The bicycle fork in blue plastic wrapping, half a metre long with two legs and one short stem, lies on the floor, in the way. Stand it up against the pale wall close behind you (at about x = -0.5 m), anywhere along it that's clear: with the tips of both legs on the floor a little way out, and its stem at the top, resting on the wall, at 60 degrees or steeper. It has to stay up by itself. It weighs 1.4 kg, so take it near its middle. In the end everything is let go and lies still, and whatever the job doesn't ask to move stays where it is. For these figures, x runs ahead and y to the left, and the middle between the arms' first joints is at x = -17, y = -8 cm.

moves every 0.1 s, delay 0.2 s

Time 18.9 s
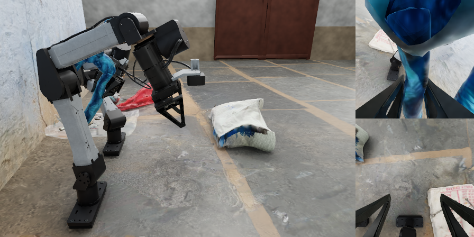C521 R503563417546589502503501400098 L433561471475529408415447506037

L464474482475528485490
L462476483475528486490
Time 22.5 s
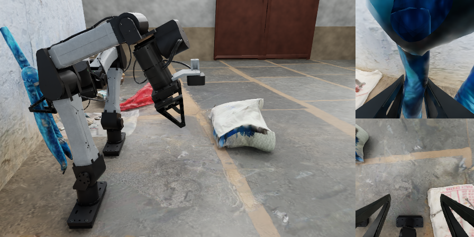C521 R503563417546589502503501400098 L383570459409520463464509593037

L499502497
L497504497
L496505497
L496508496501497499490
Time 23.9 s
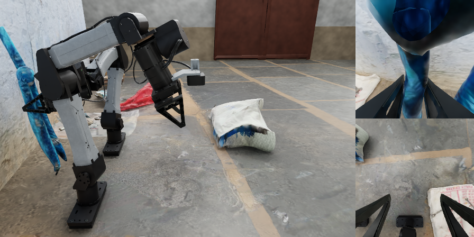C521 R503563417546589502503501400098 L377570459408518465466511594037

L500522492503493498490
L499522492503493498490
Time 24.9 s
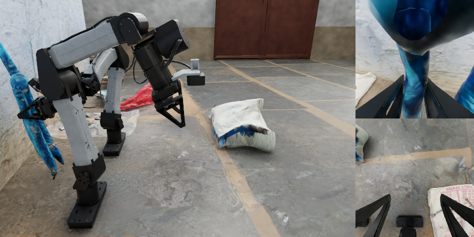C521 R503563417546589502503501400098 L373575459409520464465508593037

L504521493500494498490
L504521493500494499490
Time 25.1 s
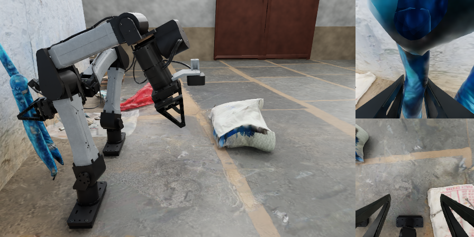C521 R503563417546589502503501400098 L372576458409520464465508593037

L504519494499494499490
L504519494499494499490
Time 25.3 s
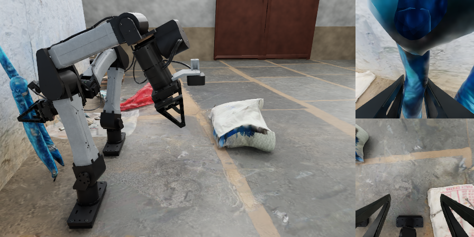C521 R503563417546589502503501400098 L372578458409521464465507593037

L504519494499494498490
L504521494499494498490
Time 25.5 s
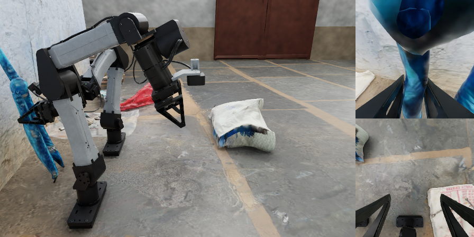C521 R503563417546589502503501400098 L372579458409520464465507593037

L504524494499495498490
L500500500500500500490
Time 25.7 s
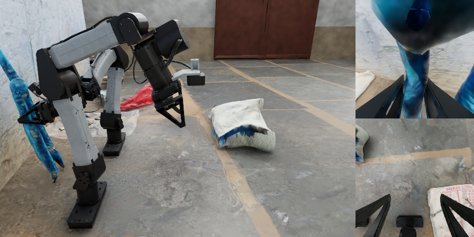C521 R503563417546589502503501400098 L372579458409520464464507593037

hold
hold
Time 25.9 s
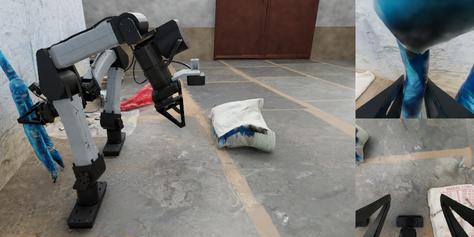C521 R503563417546589502503501400098 L372579458409519464464507593037

hold
L498502498
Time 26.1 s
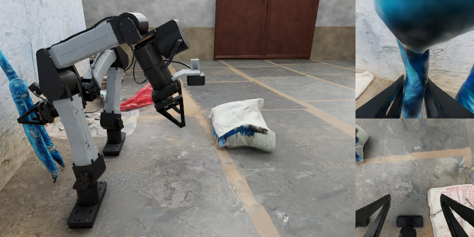C521 R503563417546589502503501400098 L372579458408519465465506593037

L495504498499499497490
L495504498499499497490
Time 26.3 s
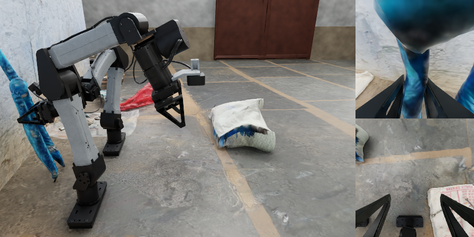C521 R503563417546589502503501400098 L372579458408519465465506594037

L495505496499498496490
L496506493499496495490
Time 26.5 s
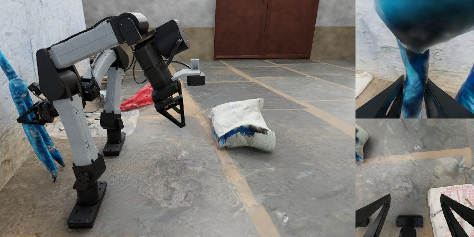C521 R503563417546589502503501400098 L371579459408519466467506594037

L497506492499495495490
L497507492499495495490
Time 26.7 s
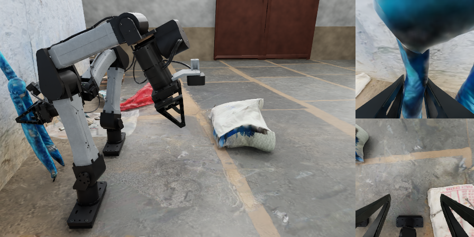C521 R503563417546589502503501400098 L370579460408520468468506595037

L498507492499495495490
L500507492499496496490
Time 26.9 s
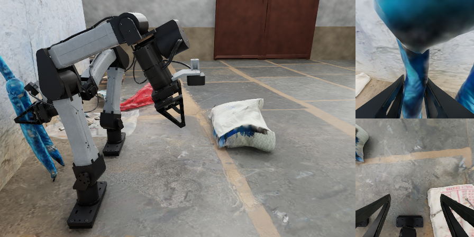C521 R503563417546589502503501400098 L369579460408522467468507595037

L501506492499496497490
L501506492499496497490
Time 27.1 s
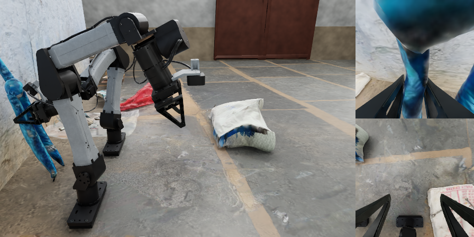C521 R503563417546589502503501400098 L368580460408523467468507595037

L502506492499496497490
L501506492499496497490
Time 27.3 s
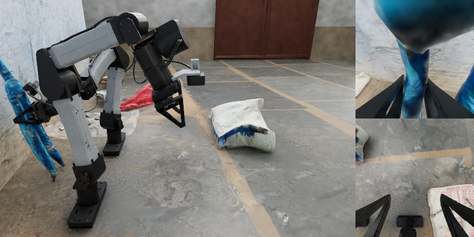C521 R503563417546589502503501400098 L368580460408523467468507595037

L501506492499496497490
L502506492499496497490
L502506493499496497490
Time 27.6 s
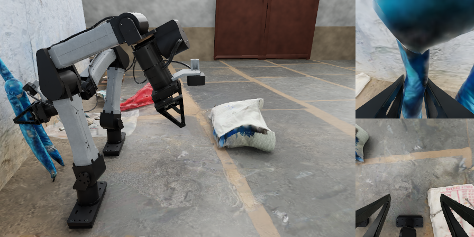C521 R503563417546589502503501400098 L368580460408523468468507595037

L502506493499496498490
L502506494500496498490
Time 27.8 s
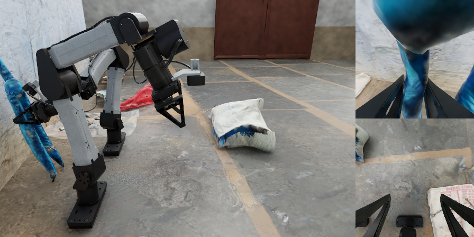C521 R503563417546589502503501400098 L368580459408523467468508595037

L502506494500496498490
L502506494500496498540
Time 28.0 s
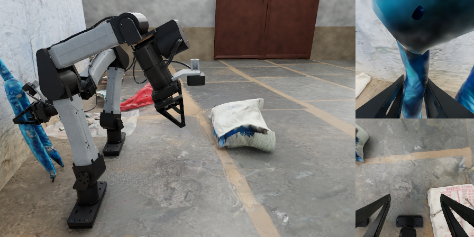C521 R503563417546589502503501400098 L368580459408523467468508594037

L502506494500496498540
L503508495500496498540
L506536501509496494512
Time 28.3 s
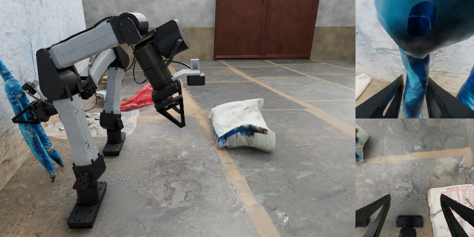C521 R503563417546589502503501400098 L367575458408520466468512594058

L506552504516497491507
L505549505516498492500
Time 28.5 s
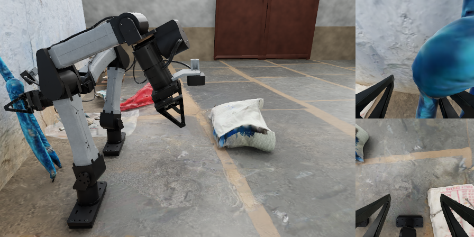C521 R503563417546589502503501400098 L367568456408513463466520592082

L504541505514499493500
L503531505511500494500
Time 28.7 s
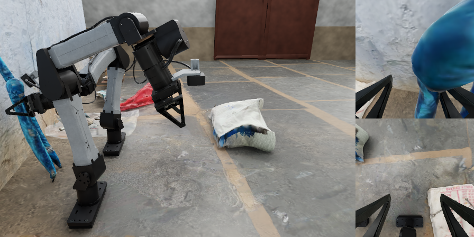C521 R503563417546589502503501400098 L367571456409516462465517592086

L502520504507500496500
L510509506504501498500
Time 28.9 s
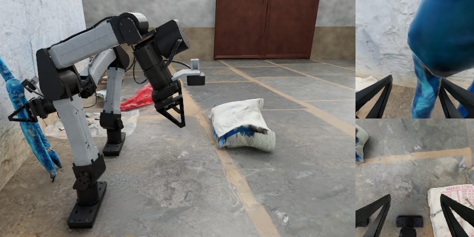C521 R503563417546589502503501400098 L368576457409520463464513593086

L517502508
L528496514
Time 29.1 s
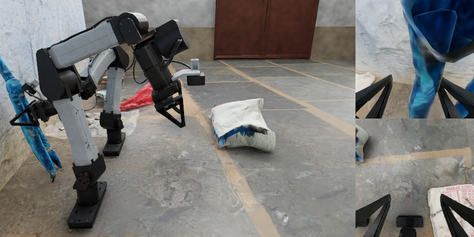C521 R503563417546589502503501400098 L368579457410523463465510593086

L536488519
L527486519499503501500
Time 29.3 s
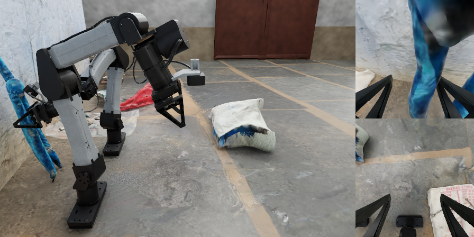C521 R503563417546589502503501400098 L371581458411525463464509593086

L524488521500505501500
L522492521501506501500
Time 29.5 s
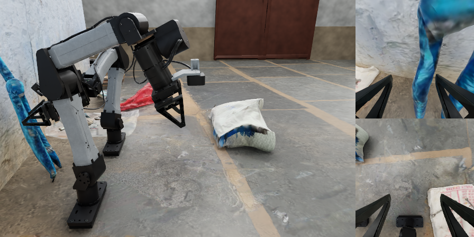C521 R503563417546589502503501400098 L378579459412525460461510592086

L524490519501505501500
L515486516499505502500
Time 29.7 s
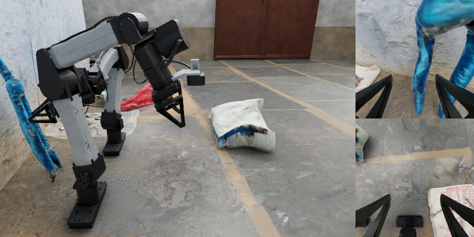C521 R503563417546589502503501400098 L382578461412525461462509592086

L510483516498506502500
L509482514497506502500
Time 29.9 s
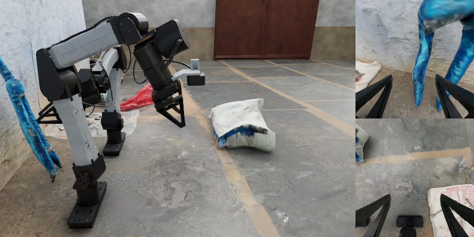C521 R503563417546589502503501400098 L386579463412527461461507592086

L511482512497504502500
L509482512497504503500
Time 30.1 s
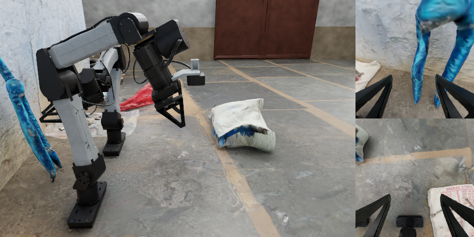C521 R503563417546589502503501400098 L388579464412527462462507592086

L507483512497504503500
L506483511497504503500
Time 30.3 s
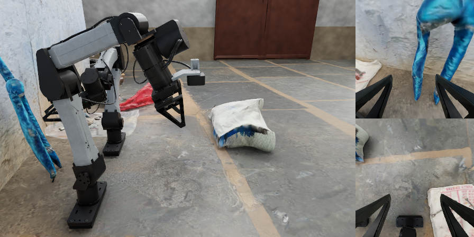C521 R503563417546589502503501400098 L390578465412527462462507592086

L506483510496504502500
L506482509496504502500
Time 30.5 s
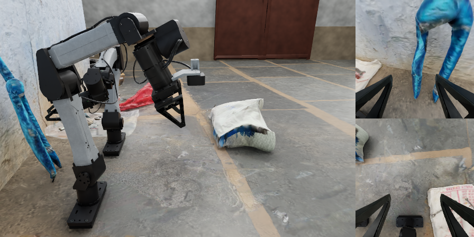C521 R503563417546589502503501400098 L392578466411527462462506592086

L505483509496504503500
L502485507497504503500
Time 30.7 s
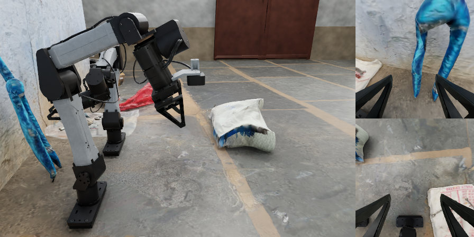C521 R503563417546589502503501400098 L393577466411527462463507592086

L500487506498504503500
L499487505498503503500
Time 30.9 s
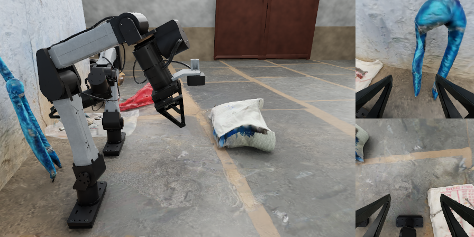C521 R503563417546589502503501400098 L394577467411527462463508593086

L499486504498503503500
L499487503498502503500
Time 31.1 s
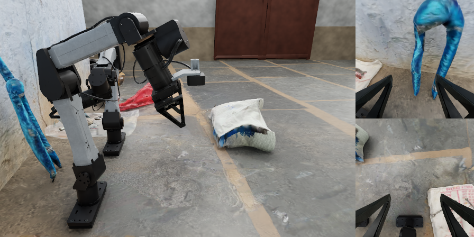C521 R503563417546589502503501400098 L394577467411527463464508593086

L499486503498502503500
L499488502498502503500
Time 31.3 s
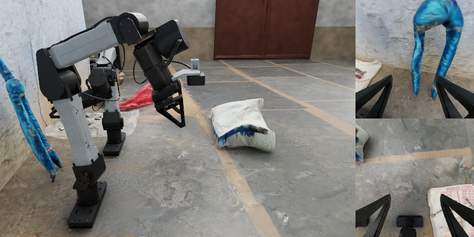C521 R503563417546589502503501400098 L394576468411527463464508593086

L499491502
L499496502
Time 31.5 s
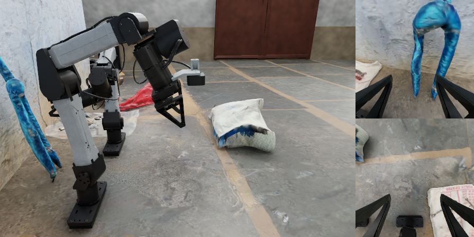C521 R503563417546589502503501400098 L394575468410525464465508593086

L500498501
hold
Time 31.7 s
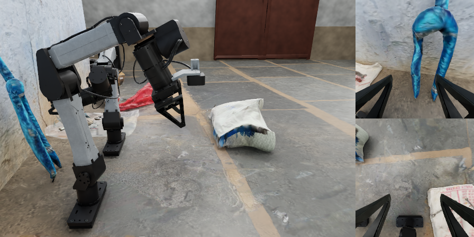C521 R503563417546589502503501400098 L394574468410524465466509594086

hold
hold
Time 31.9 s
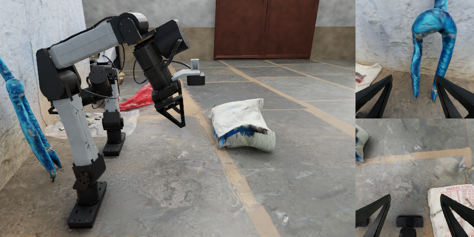C521 R503563417546589502503501400098 L394573468409523465466509594086

hold
hold
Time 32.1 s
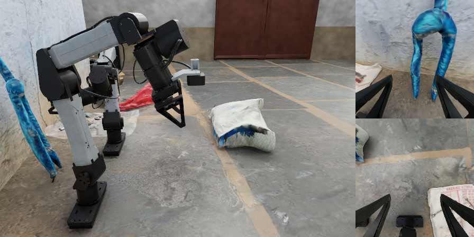C521 R503563417546589502503501400098 L394573468409523465466509594086

hold
hold
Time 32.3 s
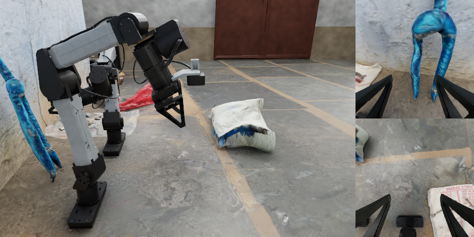C521 R503563417546589502503501400098 L394573468409523465466509594086

hold
hold
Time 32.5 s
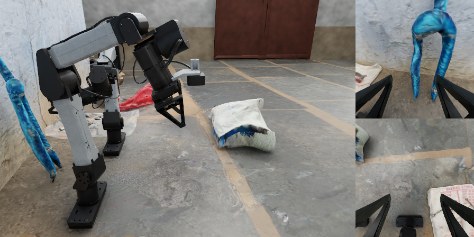C521 R503563417546589502503501400098 L394573468409523465466509594086

hold
hold
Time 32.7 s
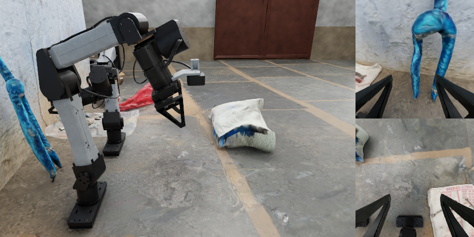C521 R503563417546589502503501400098 L394573468409523465466509594086

hold
hold
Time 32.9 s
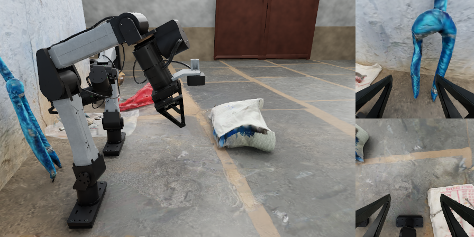C521 R503563417546589502503501400098 L394573468409523465466509594086

hold
hold
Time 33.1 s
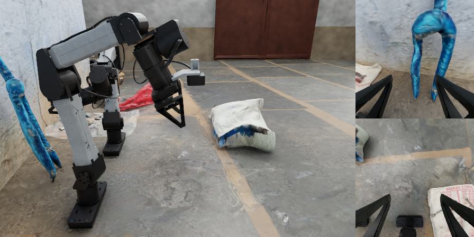C521 R503563417546589502503501400098 L394573468409523465466509594086

done
